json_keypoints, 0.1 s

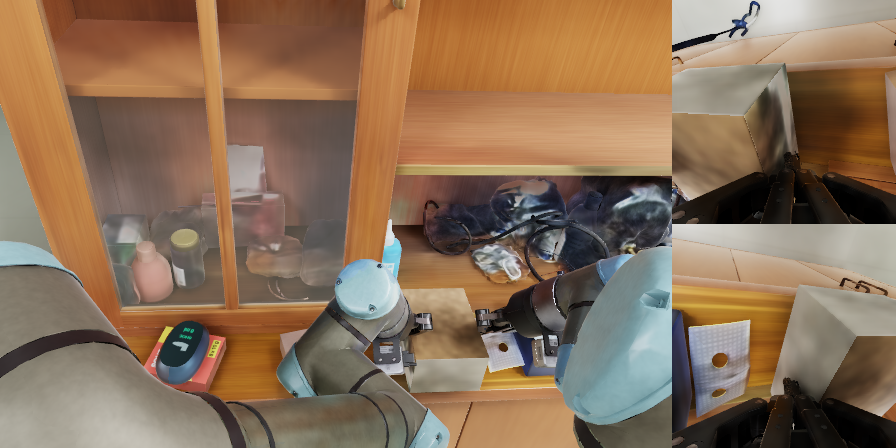R 624 -344 91, 47 35 -81, -17 94 30, 0. L 622 -203 86, 46 -33 -82, 16 95 -29, 0. Camera 4 1 816, 78 -10 -62, -8 -100 6
{"right": {"points": [567.9, -385.0, 188.7, 625.5, -352.9, 87.9, 622.0, -334.2, 93.9]}, "left": {"points": [566.6, -163.5, 184.9, 623.7, -193.3, 83.1, 620.5, -212.3, 88.8]}}

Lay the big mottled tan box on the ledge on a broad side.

{"right": {"points": [572.8, -381.8, 176.8, 628.4, -349.4, 75.0, 624.9, -330.6, 81.1]}, "left": {"points": [572.9, -162.8, 174.3, 628.6, -193.1, 71.9, 625.3, -212.4, 77.9]}}
